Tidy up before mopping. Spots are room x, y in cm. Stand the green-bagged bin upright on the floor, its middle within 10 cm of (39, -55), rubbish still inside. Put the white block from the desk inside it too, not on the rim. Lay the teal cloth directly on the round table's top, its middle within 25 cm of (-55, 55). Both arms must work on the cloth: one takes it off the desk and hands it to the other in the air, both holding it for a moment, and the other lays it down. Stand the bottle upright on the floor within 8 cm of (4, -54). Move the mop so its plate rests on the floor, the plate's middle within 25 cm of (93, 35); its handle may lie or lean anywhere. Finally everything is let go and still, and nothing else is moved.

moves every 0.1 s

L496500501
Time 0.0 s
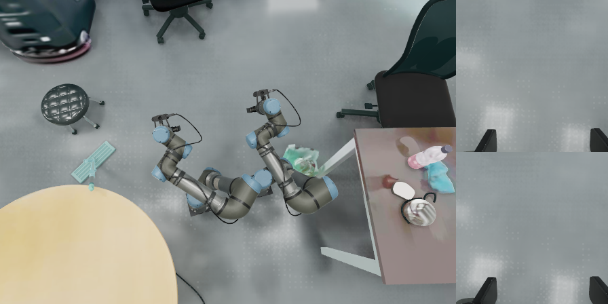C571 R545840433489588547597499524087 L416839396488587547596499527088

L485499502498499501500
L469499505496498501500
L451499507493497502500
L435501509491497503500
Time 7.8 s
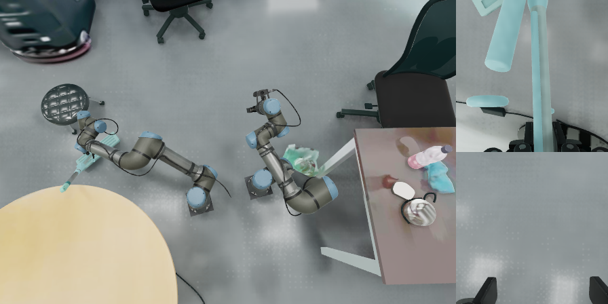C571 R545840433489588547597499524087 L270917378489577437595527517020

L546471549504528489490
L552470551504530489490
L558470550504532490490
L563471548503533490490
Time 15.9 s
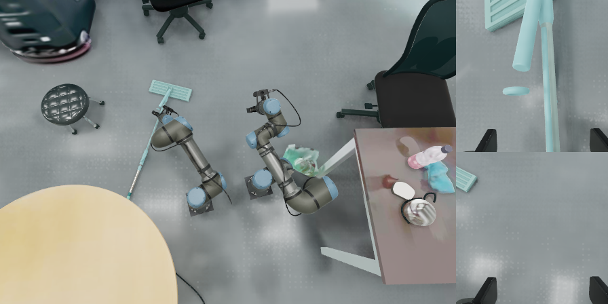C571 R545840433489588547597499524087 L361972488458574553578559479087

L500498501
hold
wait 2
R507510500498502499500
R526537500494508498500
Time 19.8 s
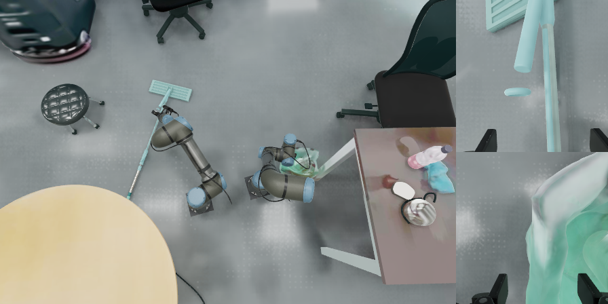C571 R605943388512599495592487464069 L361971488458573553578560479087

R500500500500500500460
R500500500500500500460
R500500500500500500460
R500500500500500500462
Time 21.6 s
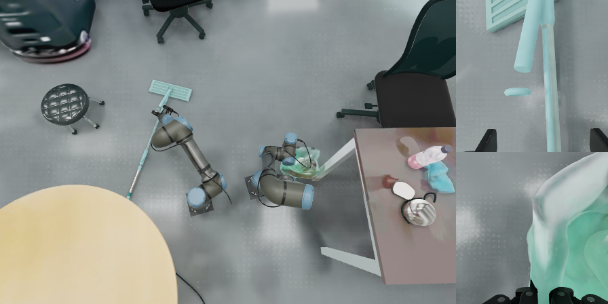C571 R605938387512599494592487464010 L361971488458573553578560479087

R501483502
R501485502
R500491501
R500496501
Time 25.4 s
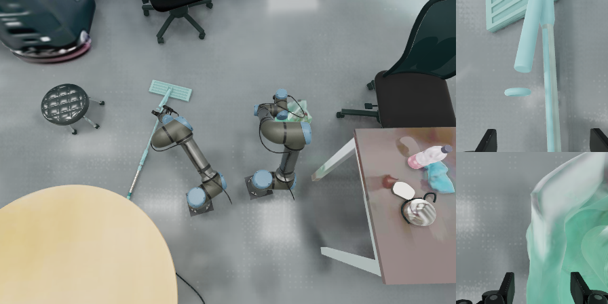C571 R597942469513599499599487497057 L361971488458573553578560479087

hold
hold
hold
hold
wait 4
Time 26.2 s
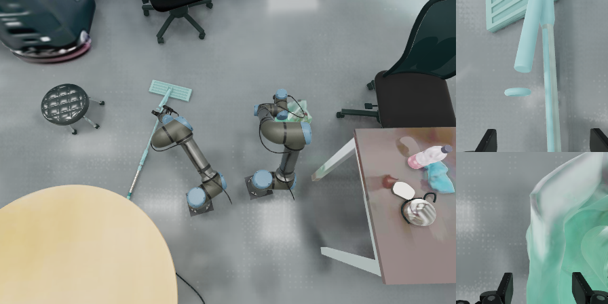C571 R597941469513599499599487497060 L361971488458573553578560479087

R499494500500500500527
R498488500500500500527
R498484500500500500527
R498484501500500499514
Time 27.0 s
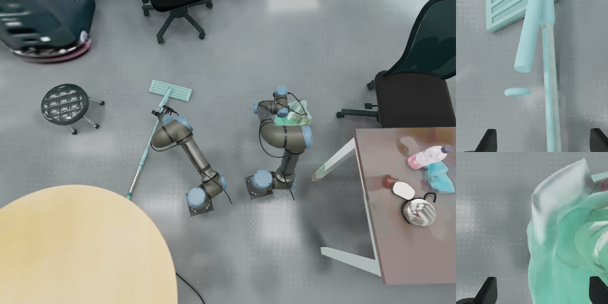C571 R596932469513599499599487496087 L361971488458573553578560479087

R499490501
R499496501
hold
hold
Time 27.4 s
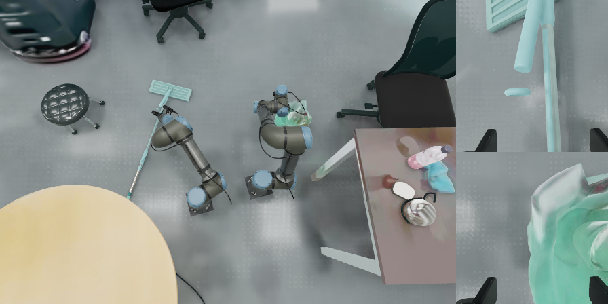C571 R595930469513599499599487496087 L361971488458573553578560479087

hold
hold
R511486503502503499500
R543444510509512495500
R588381509518525490500
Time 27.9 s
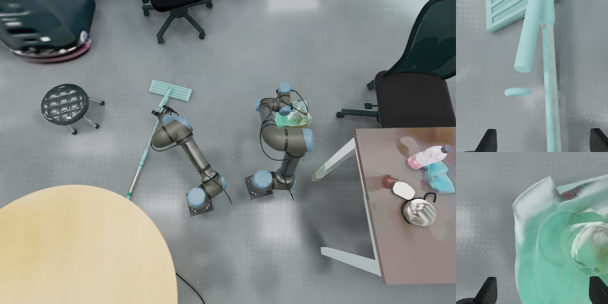C571 R600924471515599502599485492087 L361971488458573553578560479087

R571402504515520492500
R591367482520526489500
R610327445525535486500
R597343449522531487500
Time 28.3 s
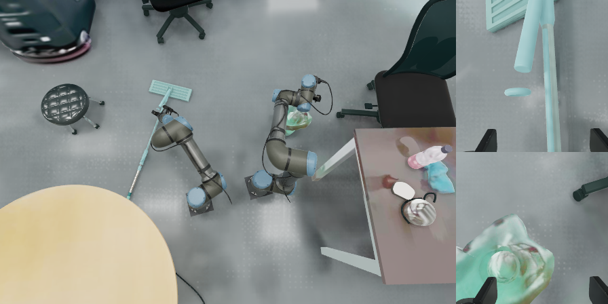C571 R641864463536591522582480447087 L361971488458573553578560479087

R584340413522532487500
R543410443512518492500
R562345386523532486500
R528419433512517492500
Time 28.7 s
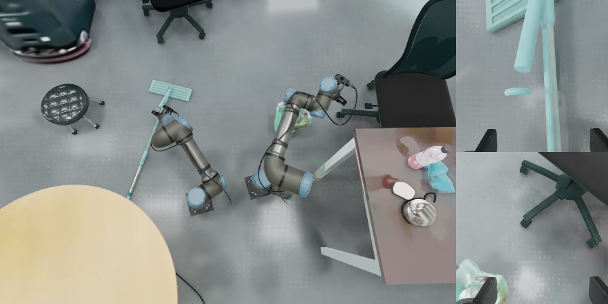C571 R662819436555579526559486420087 L361971488458573553578560479087

R534372381519527488500
R515395386516523489500
R511408400514521491500
R500454445508511495500
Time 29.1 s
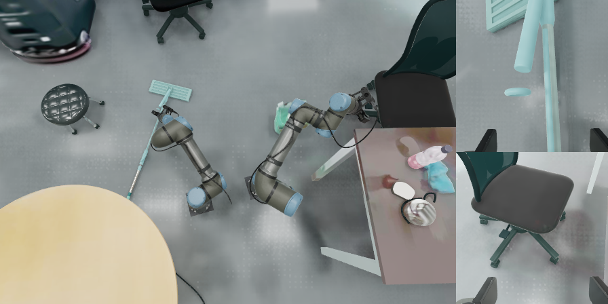C571 R670784400570567523534497406087 L361971488458573553578560479087

R499486482502504499500
R500489485502503498500
hold
hold
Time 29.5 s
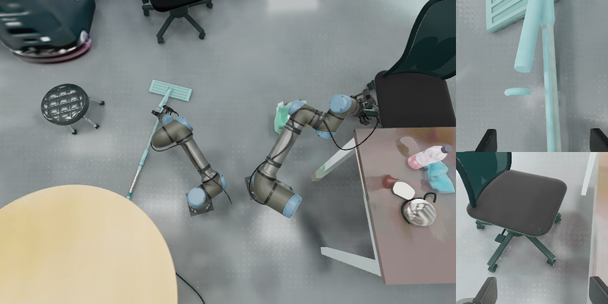C571 R670781396572566522531498405087 L361971488458573553578560479087

hold
R505501492500503500500
R518502468500511501500
R534503432500523501500
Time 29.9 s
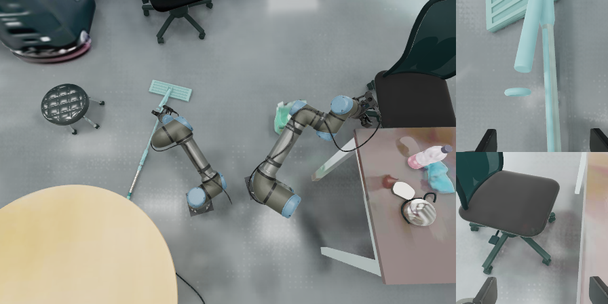C571 R674781389573566516523498403087 L361971488458573553578560479087

R543504398501534501500
R542504374501541499500
R532503361500543499500
R519502358500543499500
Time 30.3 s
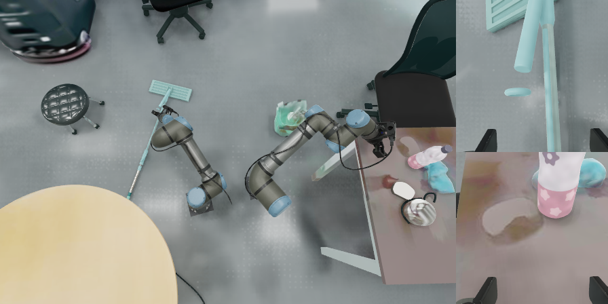C571 R689783345572566479473499404087 L361971488458573553578560479087

R506501370500539499500
R497501393500532498500
R494500432499520499500
R496500469500509499500
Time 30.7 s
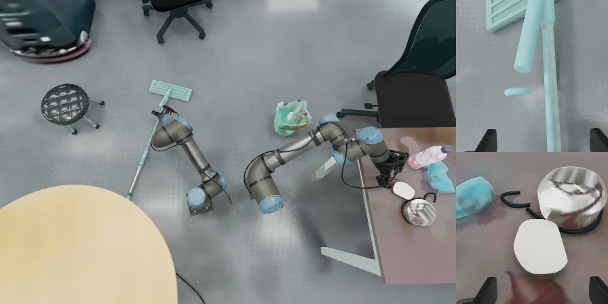C571 R689783311562565455442500419087 L361971488458573553578560479087

R500500493
hold
hold
hold
R505503497
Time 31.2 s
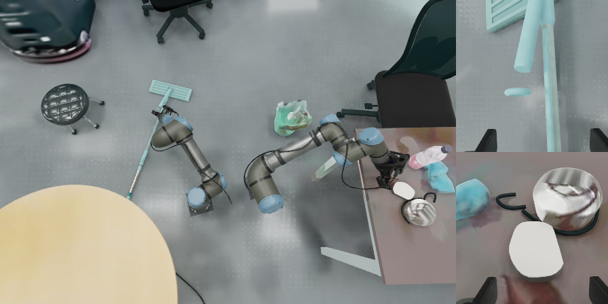C571 R690783309561564454440500420087 L361971488458573553578560479087

R510505495
R514507493499501501500
R514507493
R514506493499502500500
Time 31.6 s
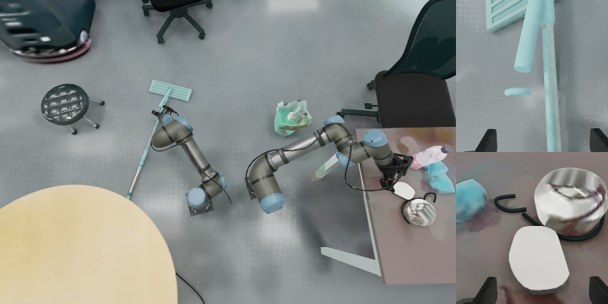C571 R694785307560564453439499420087 L361971488458573553578560479087

R513505493
R510505495
R508507494
R508509494
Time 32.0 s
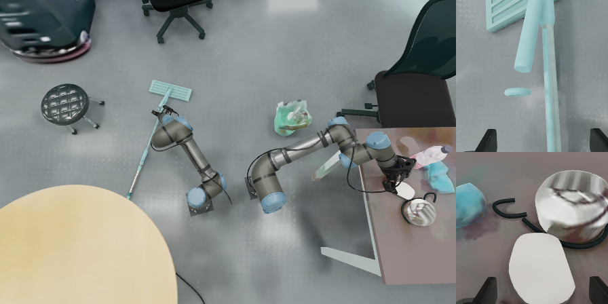C571 R698787305561564453439500421087 L361971488458573553578560479087

R510512492
R510512492
R510512492
R510511493
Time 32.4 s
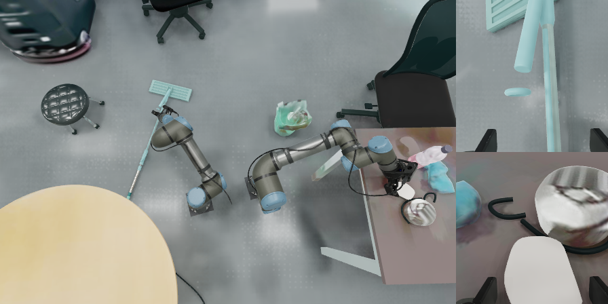C571 R701791302561564453439500421087 L361971488458573553578560479087

R509510493
R506506495
R502503498500500501460
R501501500500500501460
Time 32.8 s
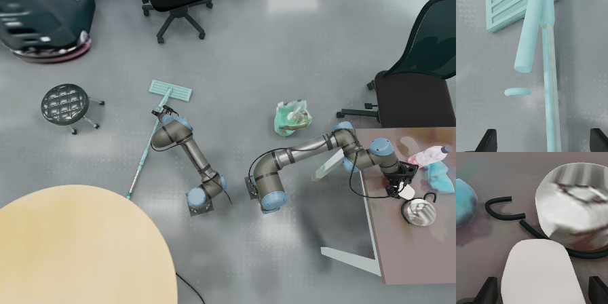C571 R703793300560564452439499421080 L361971488458573553578560479087

R500500500500500500460
R500500500500500500460
R500500500500500500460
R500500500500500500460
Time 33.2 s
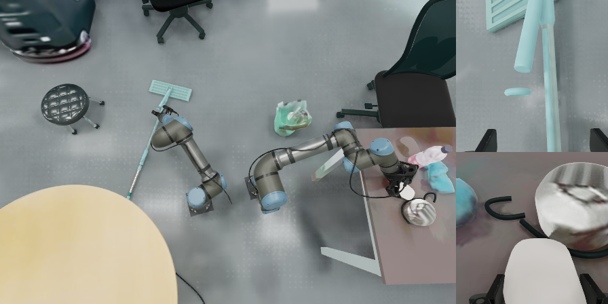C571 R703793300560564452439499421073 L361971488458573553578560479087

hold
hold
hold
hold
R498495500
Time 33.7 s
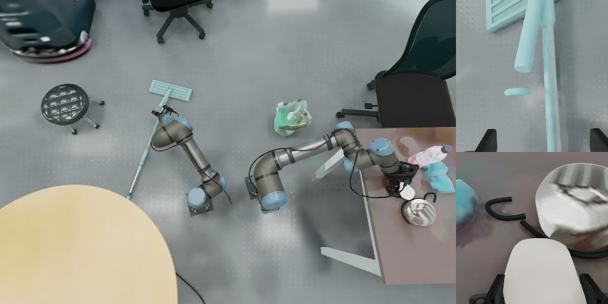C571 R703793300560564453439499421073 L361971488458573553578560479087

R496489501
R495483501
R495483502
R496483501
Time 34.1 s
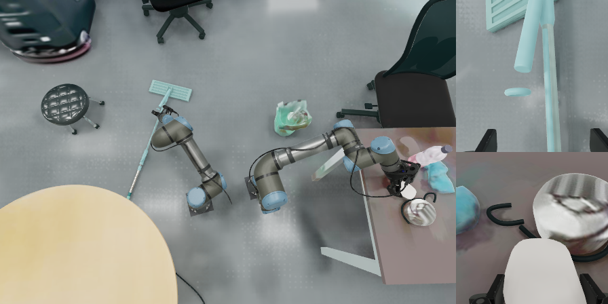C571 R702788301560564453439499421072 L361971488458573553578560479087

R496484502
R496483501
R497489501
R499494501
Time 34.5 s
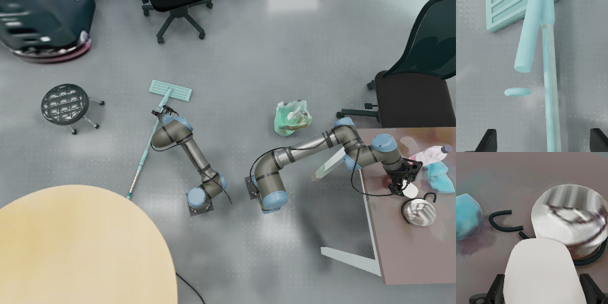C571 R700783301560564453439499421072 L361971488458573553578560479087

hold
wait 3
R499499508501499500490
R494497531503494499490
R486493564506486498490
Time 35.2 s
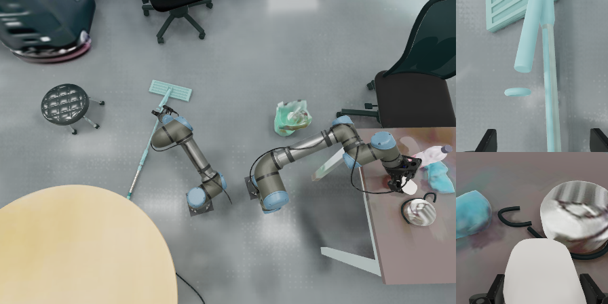C571 R699782308563565457442501418072 L361971488458573553578560479087

R473490593509479496490
R460491611511474496490
R444492617513470497490
R431494614514467498490
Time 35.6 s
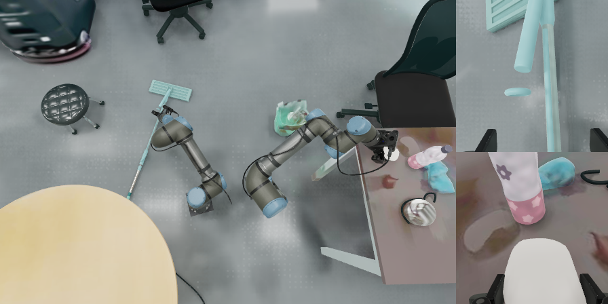C571 R682779347574566490473516405072 L361971488458573553578560479087

R422497604515467500490
R418500589514468501490
R421502571512470503490
R429504552510474503490
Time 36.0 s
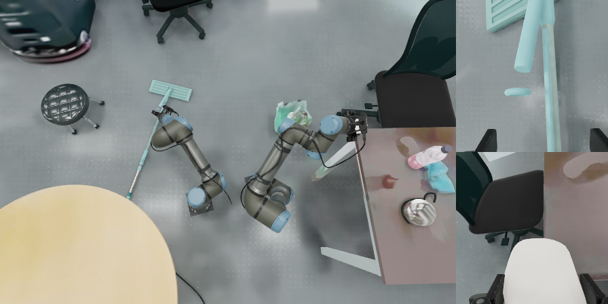C571 R653778378569566530510532406072 L361971488458573553578560479087

R445505536508480503490
R465504520505487502490
R485502508502494501490
R496501502
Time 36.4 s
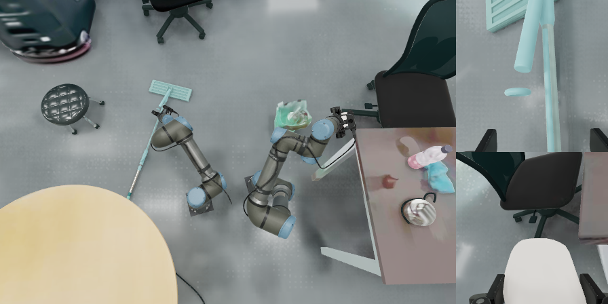C571 R641780385562566544523538410072 L361971488458573553578560479087

hold
hold
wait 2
R502504507500501501490
R508518529499501503490
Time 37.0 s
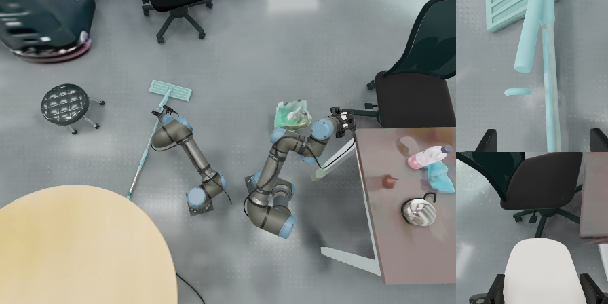C571 R641781386561566544523538410072 L361971488458573553578560479087

R515540562497502507490
R520567592494504511490
R518592612492506513490
R511567575494504509490
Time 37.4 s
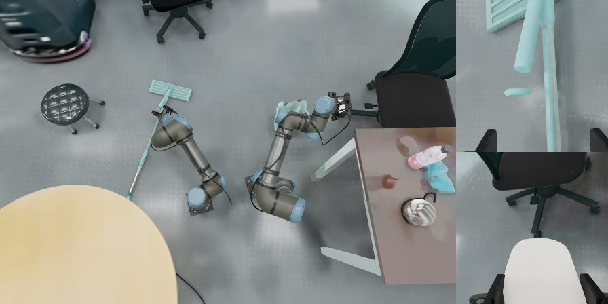C571 R646801414555575537515535407072 L361971488458573553578560479087

R505581578493504509490
R499606587491506510490
R498595577492506509490
R491603567492507508490
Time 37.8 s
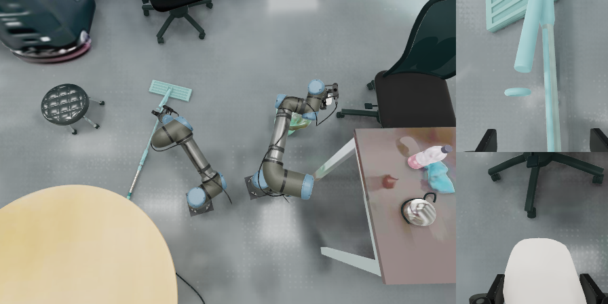C571 R645837445548584524504525403072 L361971488458573553578560479087

R483621564490508508490
R484609556491506507490
R480605540491506505490
R475613532491507504490
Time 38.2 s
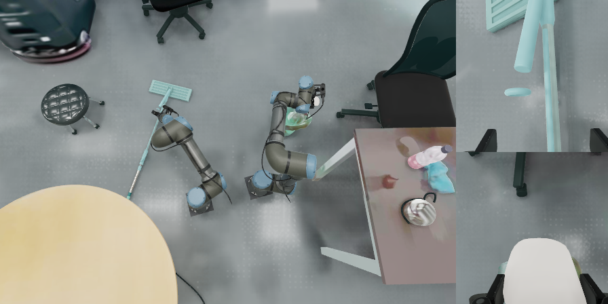C571 R638877464543590510494514401072 L361971488458573553578560479087

R477601526491506503490
R478587514492506502490
R479581507492506502490
R475594505491506502490
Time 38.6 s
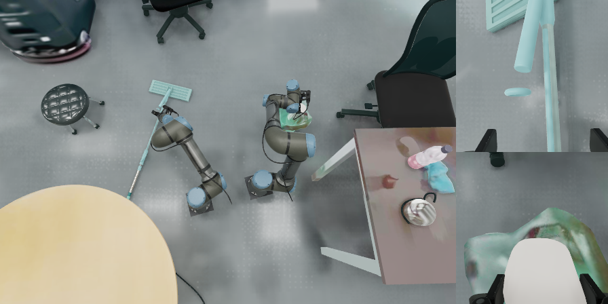C571 R629912469540592497486503401072 L361971488458573553578560479087

R484557500495503501490
R493525499
R498507500
hold
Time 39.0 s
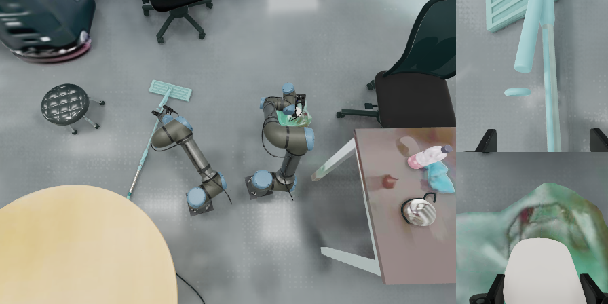C571 R626922469540592493484500401072 L361971488458573553578560479087

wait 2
R500507500
R500512500
R500517499
R500517499
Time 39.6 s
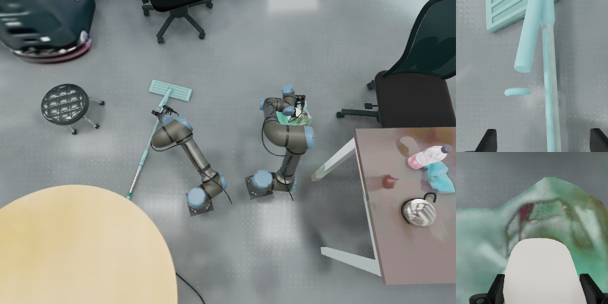C571 R626926469540592493484500401072 L361971488458573553578560479087

R500515499499501500490
R500515500
R500515500
R500516501
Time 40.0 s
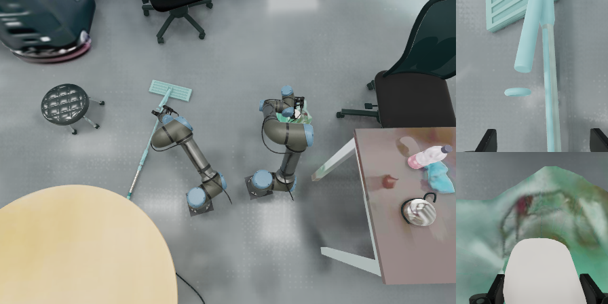C571 R626932469540591492483499401072 L361971488458573553578560479087

R500517500
R500515500
R500509499500500499515
R500503499500500499515
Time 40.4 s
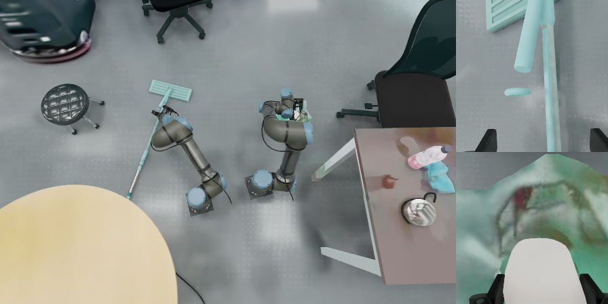C571 R626936469540591492483499401074 L361971488458573553578560479087

R500501500500500500515
R501500500500500500511
hold
hold
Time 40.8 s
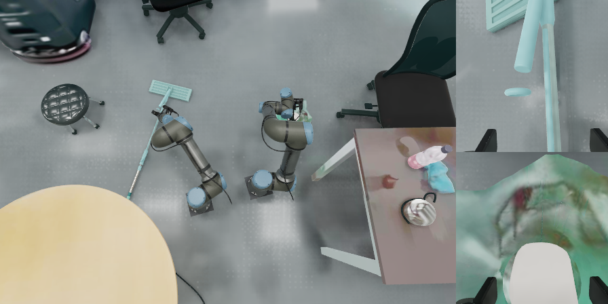C571 R627936469540591492483499401087 L361971488458573553578560479087

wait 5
R499494500
R498488500
R498483501
R498482502
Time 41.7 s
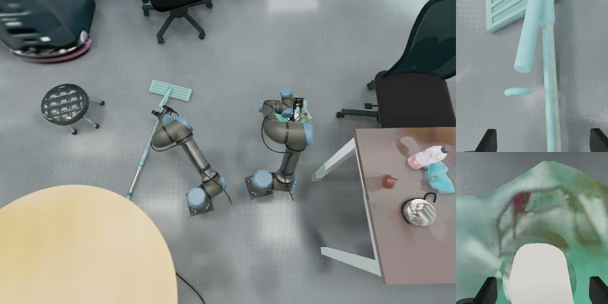C571 R626933469540591492483499401087 L361971488458573553578560479087

R498482502
R498481502
R498481502
R498481502
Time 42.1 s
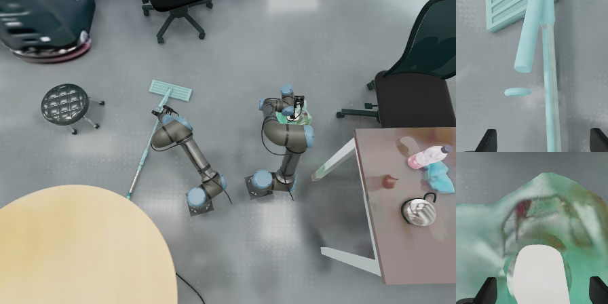C571 R626927469540591492483499401087 L361971488458573553578560479087

R498487502
R498493502
R499498502
R499498502
R500498501
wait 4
R510485503501499499500
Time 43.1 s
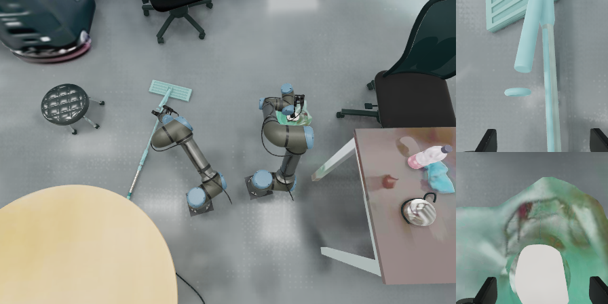C571 R625924469540591492483499401087 L361971488458573553578560479087

R537446505503499496500
R577388500507498491500
R563408497506499493500
R578377477506499490500
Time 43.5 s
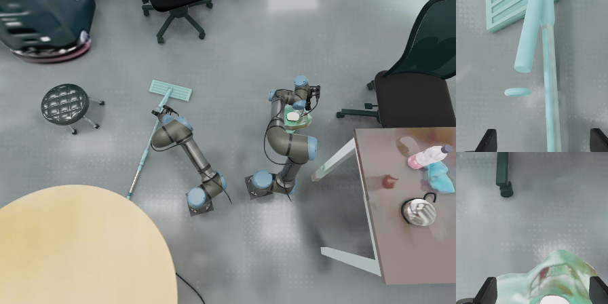C571 R646893470548588499485507401087 L361971488458573553578560479087

R593337445505501485500
R583352449505501486500
R571348420503502485500
R537415449501501491500
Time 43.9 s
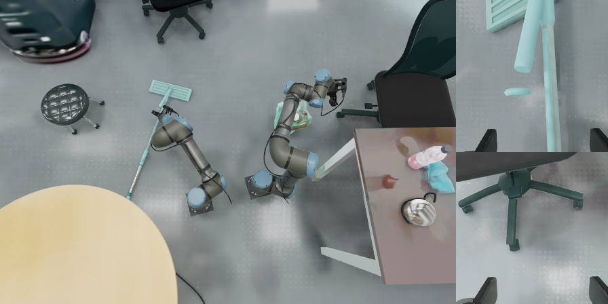C571 R675840450562578504486515402087 L361971488458573553578560479087

R552353399501503485500
R535359382499504485500
R529376395500504487500
R510413414499504490500
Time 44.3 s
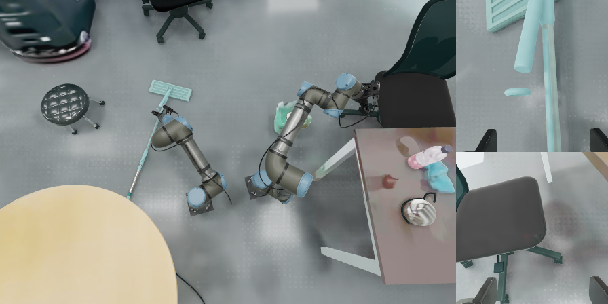C571 R688794414574567501485519403087 L361971488458573553578560479087

R502446442498503493500
R502453451499503494500
R500490488
hold
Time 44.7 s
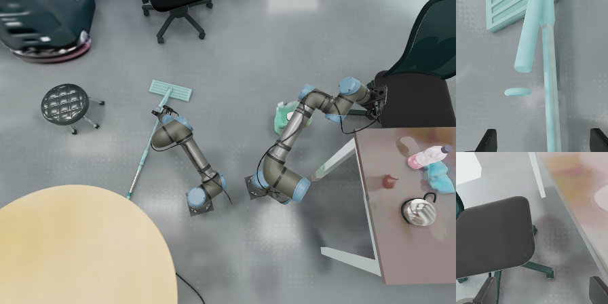C571 R689781401578562499484519403087 L361971488458573553578560479087

hold
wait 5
R509492484498502499500
R528470442493508496500
R545444388488515493500
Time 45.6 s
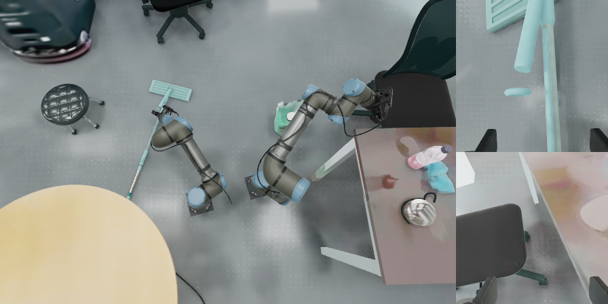C571 R696775389580560491478515403087 L361971488458573553578560479087

R533456411491512495500
R526452397489513496500
R517453394488513497500
R514459407490512497500
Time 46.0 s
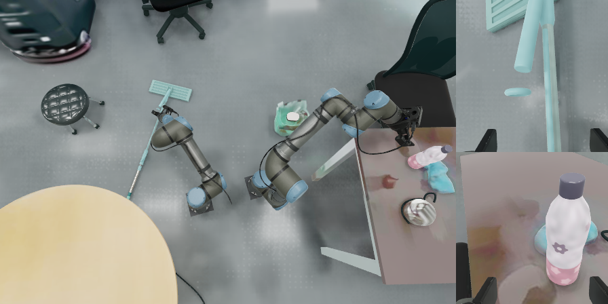C571 R706759354580553471464504407087 L361971488458573553578560479087

R504478447494507499500
R500492482498503500500
R500493485
hold
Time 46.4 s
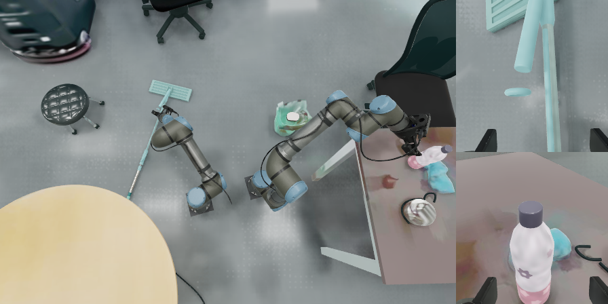C571 R707753340578551464458500409087 L361971488458573553578560479087

hold
hold
R505502500
R510505498
R515507497499499499500
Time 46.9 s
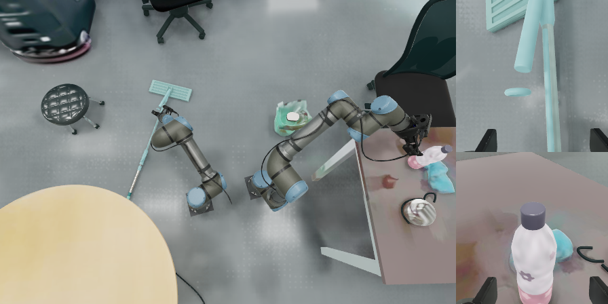C571 R710754340578550464458500409087 L361971488458573553578560479087

R515509497
R515509497
R514509497
R515508496
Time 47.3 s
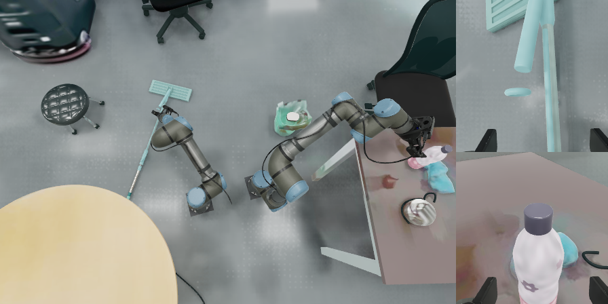C571 R714756339579549464459500409087 L361971488458573553578560479087

R512507497
R511507496
R511507495
R513509494
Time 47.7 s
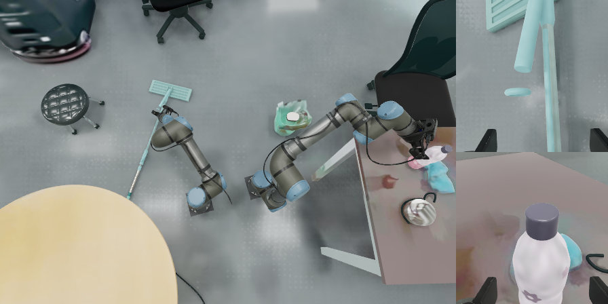C571 R719759338579549464459500409087 L361971488458573553578560479087

R514509493
R513509493
R513510493
R512509494
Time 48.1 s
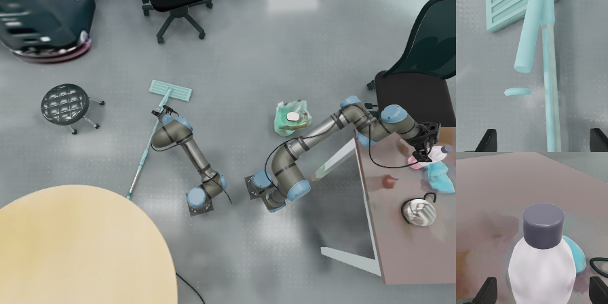C571 R724762336579549464459500409087 L361971488458573553578560479087

R511508495
R507506497
R503503498500500500460
R501502499500500500460
